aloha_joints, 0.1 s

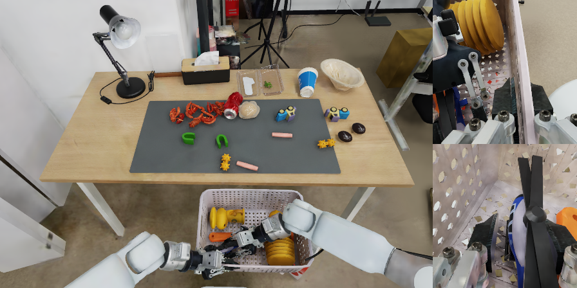R joints -90 -42 63 123 88 7 -49, 280 15 -89, -17 80 -58, 94 31 14, 37. L joints 50 51 -46 -138 -116 1 45, 214 -29 -18, 3 -82 -57, -99 3 -10, 4. Camera -3 -14 863, 62 5 -78, 2 -100 -5
[0.881, 0.895, -0.795, -2.414, -2.018, 0.022, 0.785, 0.04, -1.564, -0.737, 1.096, 2.140, 1.531, 0.118, -0.849, 0.38]

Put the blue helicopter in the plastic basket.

[0.881, 0.895, -0.795, -2.414, -2.018, 0.023, 0.785, 0.00, -1.566, -0.740, 1.096, 2.141, 1.531, 0.118, -0.851, 0.39]
